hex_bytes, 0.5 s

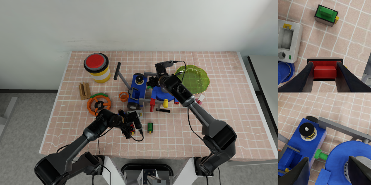R 79 691 447, -18 78 60, 96 1 27, 50. L -59 792 216, 34 94 8, 30 -3 -95, 28. Camera 947, -2 88 47, 100 2 0

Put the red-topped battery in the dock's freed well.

665ADA6616447EBA1E83B7CB7BD640940827562FFA
